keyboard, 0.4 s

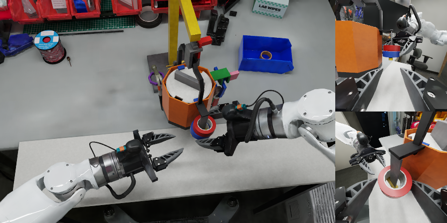R 90 708 294, -79 60 14, 27 12 96, 65. L 26 739 265, 92 5 39, 40 -12 -91, 39. Camera 899, 0 90 44, 100 0 0

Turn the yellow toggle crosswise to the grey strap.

R> d4 r3 x1 L> a7 s3
